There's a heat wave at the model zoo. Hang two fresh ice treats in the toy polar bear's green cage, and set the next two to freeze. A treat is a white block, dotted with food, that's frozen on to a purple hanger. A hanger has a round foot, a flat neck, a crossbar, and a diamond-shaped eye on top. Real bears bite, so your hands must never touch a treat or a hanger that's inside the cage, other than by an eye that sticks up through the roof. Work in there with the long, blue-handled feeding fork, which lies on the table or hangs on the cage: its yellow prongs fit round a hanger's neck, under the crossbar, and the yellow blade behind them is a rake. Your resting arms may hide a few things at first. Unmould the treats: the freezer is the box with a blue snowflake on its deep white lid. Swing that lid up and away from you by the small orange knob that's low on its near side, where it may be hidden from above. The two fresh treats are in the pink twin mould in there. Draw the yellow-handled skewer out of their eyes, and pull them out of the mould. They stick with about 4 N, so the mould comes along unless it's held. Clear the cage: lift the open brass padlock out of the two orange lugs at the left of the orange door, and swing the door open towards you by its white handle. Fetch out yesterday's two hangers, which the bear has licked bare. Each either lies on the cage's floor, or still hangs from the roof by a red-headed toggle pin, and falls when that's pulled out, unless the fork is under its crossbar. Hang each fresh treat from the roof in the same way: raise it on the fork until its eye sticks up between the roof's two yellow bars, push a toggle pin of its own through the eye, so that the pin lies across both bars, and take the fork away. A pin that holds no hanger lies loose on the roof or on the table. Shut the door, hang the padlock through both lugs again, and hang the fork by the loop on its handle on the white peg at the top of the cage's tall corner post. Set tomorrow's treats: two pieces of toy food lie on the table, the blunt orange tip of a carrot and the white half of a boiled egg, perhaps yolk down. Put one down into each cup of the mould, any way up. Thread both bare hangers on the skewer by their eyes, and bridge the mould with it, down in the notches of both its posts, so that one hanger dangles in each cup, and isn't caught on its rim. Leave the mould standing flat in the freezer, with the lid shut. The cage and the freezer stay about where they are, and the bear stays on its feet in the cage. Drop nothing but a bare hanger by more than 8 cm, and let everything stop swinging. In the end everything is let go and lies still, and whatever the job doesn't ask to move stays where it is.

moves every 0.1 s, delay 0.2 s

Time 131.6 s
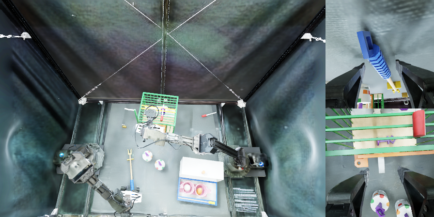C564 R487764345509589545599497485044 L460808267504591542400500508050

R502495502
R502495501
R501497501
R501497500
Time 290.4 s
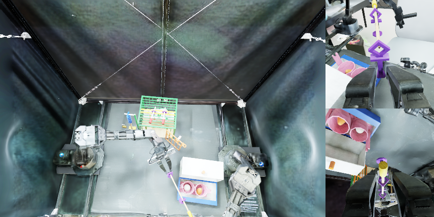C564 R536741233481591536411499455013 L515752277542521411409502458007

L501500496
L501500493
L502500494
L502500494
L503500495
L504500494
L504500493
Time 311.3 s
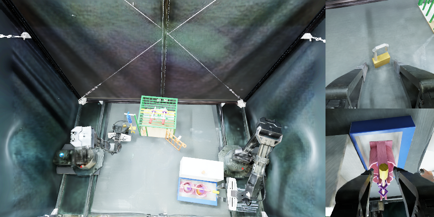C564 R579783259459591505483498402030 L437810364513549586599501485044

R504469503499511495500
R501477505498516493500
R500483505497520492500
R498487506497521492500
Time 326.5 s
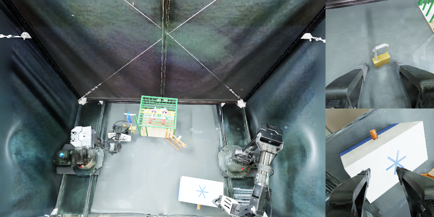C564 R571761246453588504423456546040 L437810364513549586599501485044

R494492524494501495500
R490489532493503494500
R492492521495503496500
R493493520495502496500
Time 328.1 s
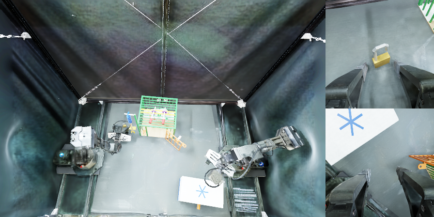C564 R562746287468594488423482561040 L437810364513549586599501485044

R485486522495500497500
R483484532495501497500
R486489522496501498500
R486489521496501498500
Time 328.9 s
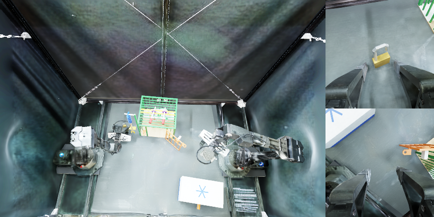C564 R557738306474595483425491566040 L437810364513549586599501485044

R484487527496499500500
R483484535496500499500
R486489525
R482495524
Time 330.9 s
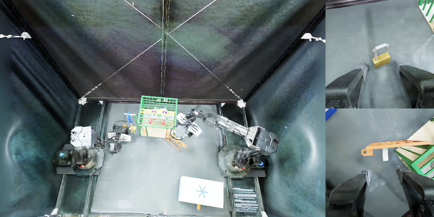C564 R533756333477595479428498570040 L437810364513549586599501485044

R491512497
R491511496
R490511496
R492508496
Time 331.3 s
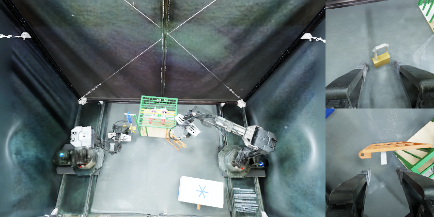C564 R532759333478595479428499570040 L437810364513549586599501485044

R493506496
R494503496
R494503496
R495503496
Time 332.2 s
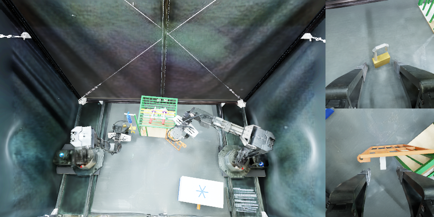C564 R530762332478595477427500569040 L437810364513549586599501485044

hold
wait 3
R499507501500500500483
R499513502500500500483
R500516501500500500490
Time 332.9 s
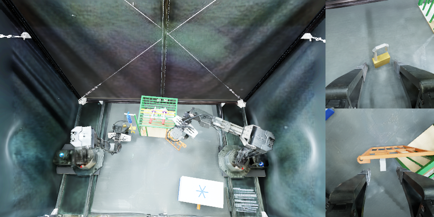C564 R529762331478595477427500568037 L437810364513549586599501485044

R502517500
R503516499
R503514499
R503514499
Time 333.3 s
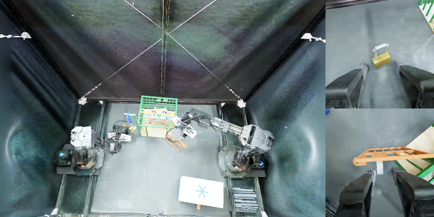C564 R528765332476595478427498568024 L437810364513549586599501485044

R503513498
R504513498
R504513499
R504512499
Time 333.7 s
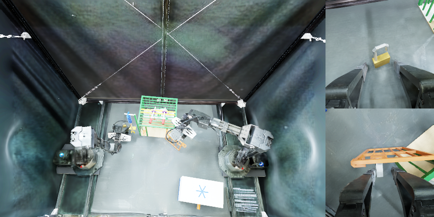C564 R528768332476594477427498568024 L437810364513549586599501485044

R505511500
R505511500500501497500
R504510500
R505510501
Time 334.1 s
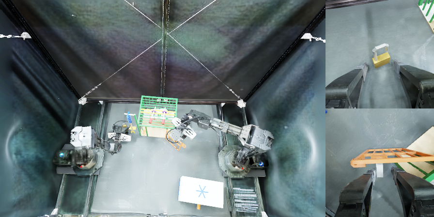C564 R528768332475594477427497568024 L437810364513549586599501485044

R505511500
R505511500
R505511500
R505510500
R505510500
R504511500
R504511500
R505511500
R505511500
R505504500499500497508
R504497500499500497508
R504497500500500498505
R502497502
R502501502
R502504501
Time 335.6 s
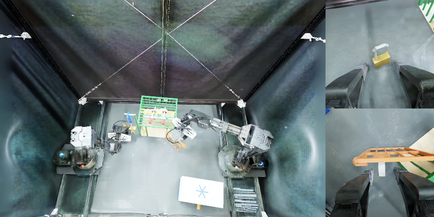C564 R529769331478595476426500568031 L437810364513549586599501485044

R502505501
R503508500
R504510500
R504510500
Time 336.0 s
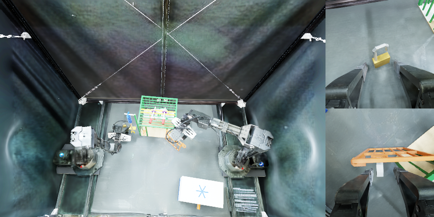C564 R528769332476594477427498568031 L437810364513549586599501485044

R504508499
R504506499
R504505499
R504505499
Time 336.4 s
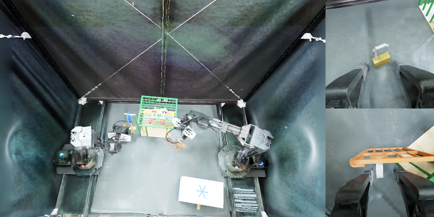C564 R528770332476594478427498568031 L437810364513549586599501485044

R504505499
R503503500
R502502500
R501502500
R501501501
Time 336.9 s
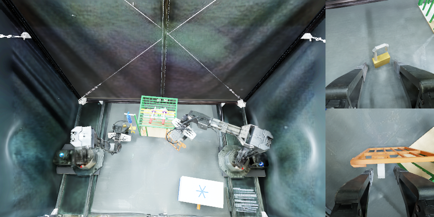C564 R529771332477595477427499568031 L437810364513549586599501485044

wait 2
R500499500500500500495
R500499500500500500495
R500499500500500500495
R500499500500500500495
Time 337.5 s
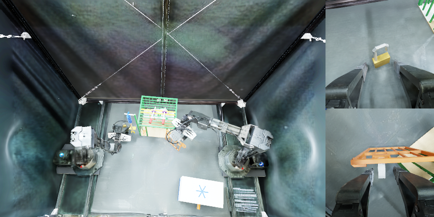C564 R529771332477595477427499568028 L437810364513549586599501485044

R500499500500501500495
R500500500500501500495
R499500500500500500495
R500500500500500500495
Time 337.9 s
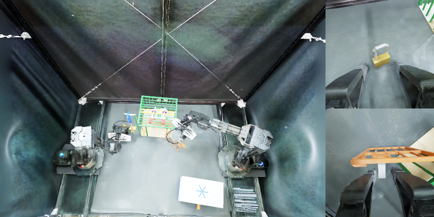C564 R529771332478595477427499568022 L437810364513549586599501485044

R500500500500500500495
R500500500500500500495
R500500500500500500495
R499500500500500500495
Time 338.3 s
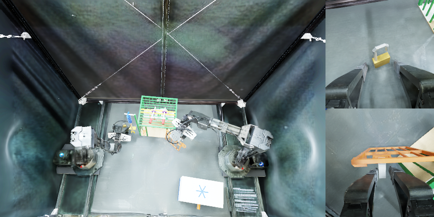C564 R529772332478595477427500568015 L437810364513549586599501485044

R499500501500500500495
R499500501500500500495
R499500501500500500495
R499500501500500500495
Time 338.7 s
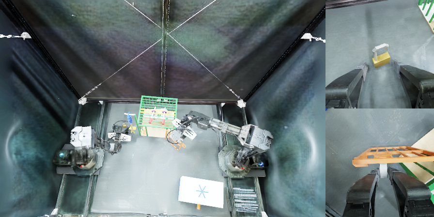C564 R529772331478595477427500568012 L437810364513549586599501485044

R499500501500500500509
hold
R499500500
R498500500
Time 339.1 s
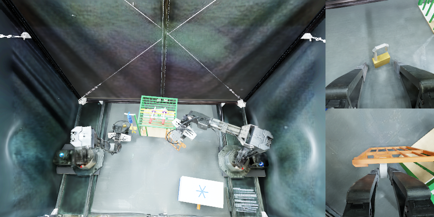C564 R529772331478595477427500568012 L437810364513549586599501485044

R499500497501502500500
R499500495501503500500
R495500491501510500500
R493499486501517500500
R491500485501521500500
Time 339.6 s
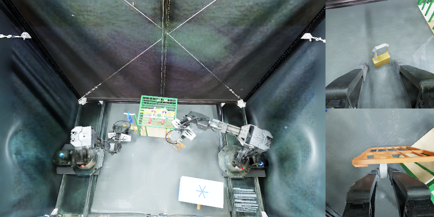C564 R528772331478595478430500571012 L437810364513549586599501485044

R491500485501521500500
R490499486501521500500
R490500487501521500500
R490500489501521500500
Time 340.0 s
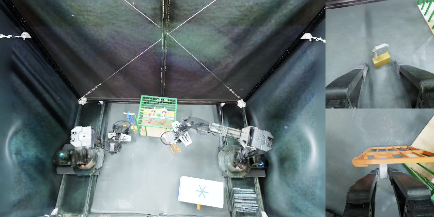C564 R524772326473595484452501587012 L437810364513549586599501485044

R489500490502520500500
R488500491502521500500
R487500492501521500500
R486500493501521499500
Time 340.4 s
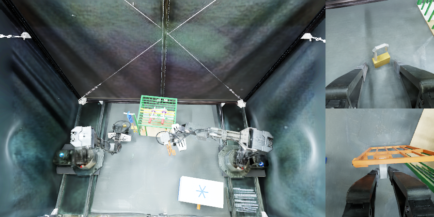C564 R519772323470595494479500598012 L437810364513549586599501485044

R485500494501521499500
R485500496501521499500
R485501497501521499500
R485501499501521499500
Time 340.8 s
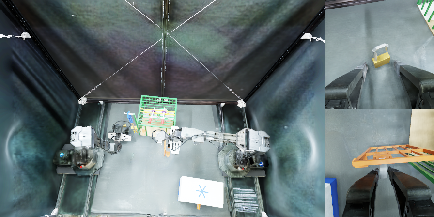C564 R513772321470595502508500600012 L437810364513549586599501485044

R485500501501521499500
R485500502502521499500
R485500504502521499500
R486500506502521499500
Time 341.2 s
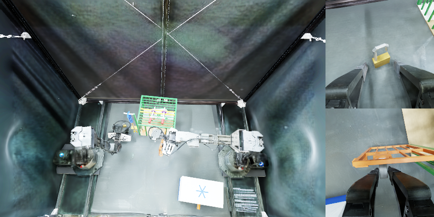C564 R506772320472595511536501593012 L437810364513549586599501485044

R487500507502521499500
R487501509502521498500
R488501511501522498500
R489500513501522498500
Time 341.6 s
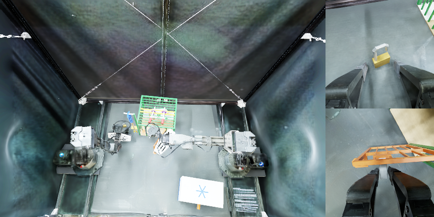C564 R500772322476595518561500579012 L437810364513549586599501485044

R490501513502522498500
R491500515502522498500
R492500516502522498500
R493500517501523498500
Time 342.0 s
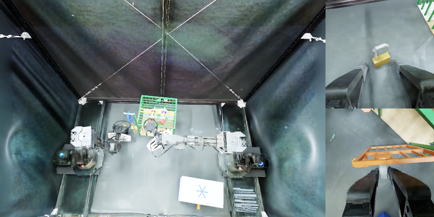C564 R495772326483596524581500559012 L437810364513549586599501485044

R494500518501523498500
R496500519501523498500
R497500519502522498500
R500500515501515498500
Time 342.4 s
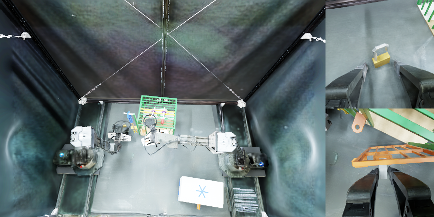C564 R490772330491596528594500534012 L437810364513549586599501485044

R501500514501513498500
R502499515501514498500
R502497515501514499500
R503497512501510499500
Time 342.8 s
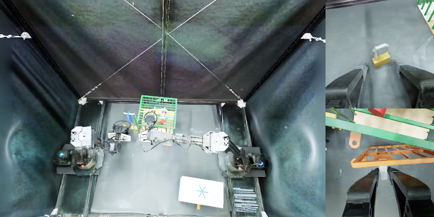C564 R488773334497596529599499514012 L437810364513549586599501485044

R504497512502510499500
R504497512502512499500
R503497513501514498500
R504497512501512498500
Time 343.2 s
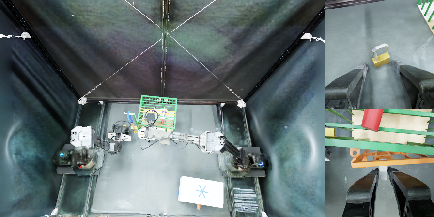C564 R487773337501596529600499501012 L437810364513549586599501485044

R505497508501507498500
R505497506501503499500
R505497505
R505497504
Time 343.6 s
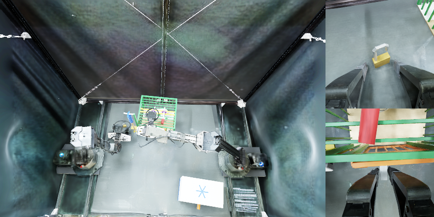C564 R487773339504596529600498491012 L437810364513549586599501485044

R505497504
R505497504
R505498504
R505498504
R504497503
R503496502
R503496502
R502496502
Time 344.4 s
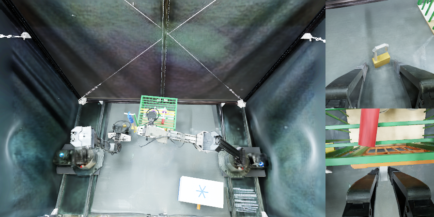C564 R487773340505595530599498490012 L437810364513549586599501485044

R502496502
R501496502
R501496502
R501496502
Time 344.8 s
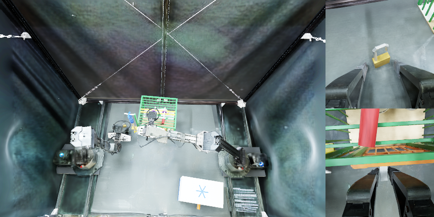C564 R488773340506595530599497490012 L437810364513549586599501485044

R500497501
R499497501
R499497501
R499497501
R499497501
R499497501
R500498501
R499498501
R499497501
R500498501
R499498503501501501506
R500498505
R499498507500502500500
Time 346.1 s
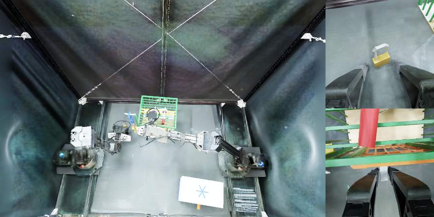C564 R488773340506595529599497490012 L437810364513549586599501485044

R499499509
R498499511501503501500
R498503510
R497504509501502500500
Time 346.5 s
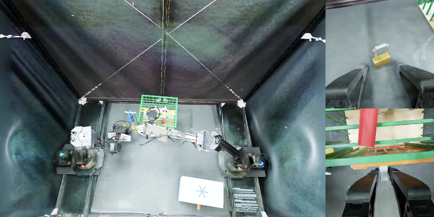C564 R488772341507595529599497488013 L437810364513549586599501485044

R496503509501503500500
R496504508
R496503508
R497504506
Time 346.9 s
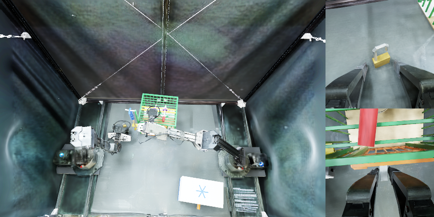C564 R488772344507595529599497486013 L437810364513549586599501485044

R498504505
R498504504
R498504503
R498504503
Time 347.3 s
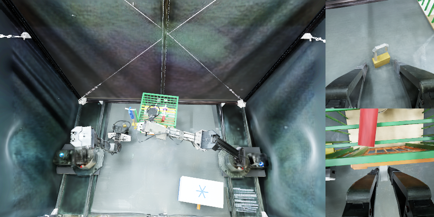C564 R488772344507595529599497485013 L437810364513549586599501485044

R499503503
R499502502
hold
hold
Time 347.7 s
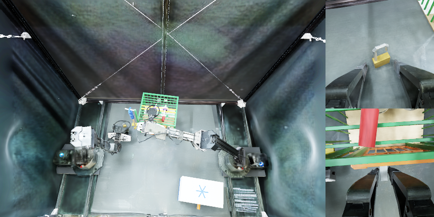C564 R487772345508595529599497485012 L437810364513549586599501485044

hold
hold
hold
R500500500500500500522 L501499500500495500500
R500500500500500500522 L502499500500489500500
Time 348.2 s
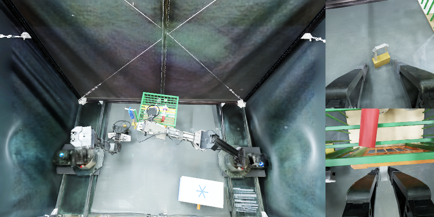C564 R487773345508595530599497485012 L437810364513549586599501485044

R499502496499499500514 L503499501500485500500
R498503491 L503499502500483499500
R498503491 L502499503501482499500
R499502491 L503499503501482499500
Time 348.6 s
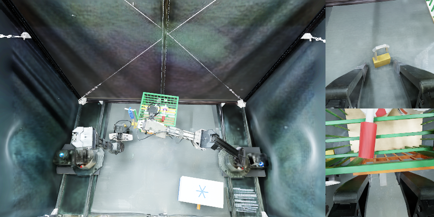C564 R488772348508595531599498483034 L436810364501550587600502497044

R499492490 L503499502501489499500
R498480487 L502499502500495499500
R506474484 L502499502
R515477484 L502499501
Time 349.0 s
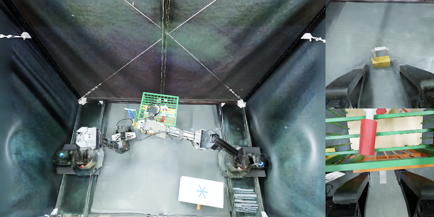C564 R488770347507595530599498484034 L437810365487549586599501514044

R526479485 L502499501
R534480486 L502499502
R535485487 L502499502
R536487486 L501499502
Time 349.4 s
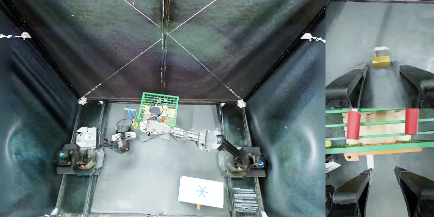C564 R494762342508595530599497484034 L437810365487549586599501515044

R537489485
R535489486
R535490486
R535492487
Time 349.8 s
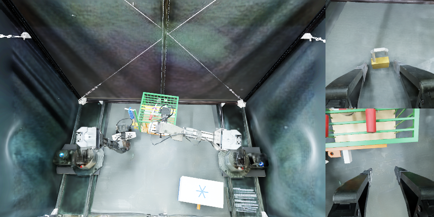C564 R507756338507595530599498484034 L437810365486549586599501515044

R533493488
R522497491
R518499492
R517501492
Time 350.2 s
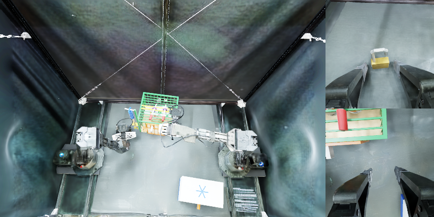C564 R519751335506595530599499484034 L437810365486549586599501515044

R516500492
R513501493
R510503494
R508503495
